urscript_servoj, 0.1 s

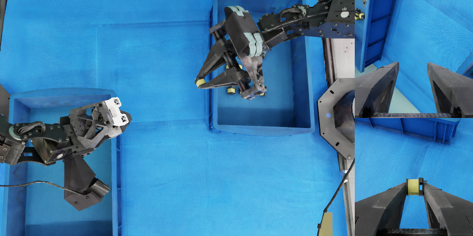R joints -25 -8 41 77 42 -101, 43 -68 189, -36 76 -55, 92 38 -7, 15. L joints -23 -11 34 42 47 20, -45 92 197, 30 -58 -76, -29 70 -65, 29. Camera -163 9 802, 21 -4 -98, 0 -100 4
servoj([-0.4418, -0.1309, 0.7220, 1.3363, 0.7301, -1.7567]) # right
rq_move(192) # right
servoj([-0.3998, -0.1959, 0.5940, 0.7403, 0.8157, 0.3426]) # left
rq_move(133) # left

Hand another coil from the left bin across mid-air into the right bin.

servoj([-0.4728, -0.1886, 0.7744, 1.1370, 0.6943, -1.5768]) # right
rq_move(255) # right
servoj([-0.4110, -0.2133, 0.6182, 0.6093, 0.8407, 0.4511]) # left
rq_move(129) # left
